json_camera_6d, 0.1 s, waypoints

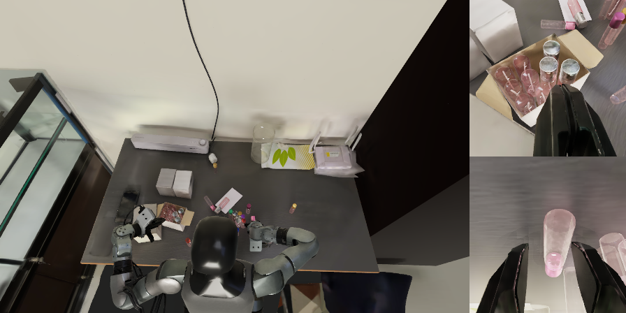R 87 310 1103, 2 15 99, -100 -3 2, 32. L -289 256 995, 65 -12 75, 62 65 -44, 0. Camera 1103, 1 -56 -83
{"right": {"position": [0.087, 0.310, 1.103], "rotation": [-0.033, 0.988, -0.152, -0.999, -0.029, 0.024], "gripper": 0.032}, "left": {"position": [-0.289, 0.256, 0.995], "rotation": [0.438, -0.751, -0.495, 0.623, 0.650, -0.436], "gripper": 0.000}}

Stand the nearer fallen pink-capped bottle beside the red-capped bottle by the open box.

{"right": {"position": [0.084, 0.313, 1.104], "rotation": [-0.030, 0.987, -0.159, -1.000, -0.028, 0.012], "gripper": 0.031}, "left": {"position": [-0.289, 0.256, 0.995], "rotation": [0.431, -0.749, -0.503, 0.626, 0.650, -0.432], "gripper": 0.000}}
